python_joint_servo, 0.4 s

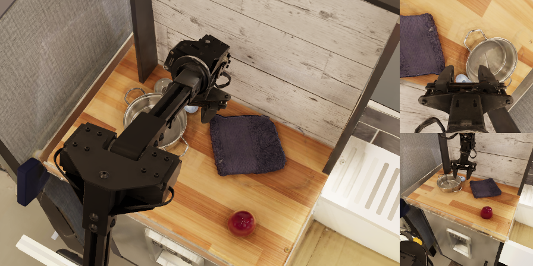R joints 6 26 4 13 65 -29, 354 62 53, -9 18 -98, -47 86 20, 39. Camera -11 -151 832, 39 21 -90, 47 -88 0
arm.servo_j([0.107, 0.456, 0.067, 0.228, 1.131, -0.511])
arm.gripper.move(0.039)

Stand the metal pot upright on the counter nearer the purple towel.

arm.servo_j([0.115, 0.467, 0.092, 0.235, 1.100, -0.511])
arm.gripper.move(0.038)
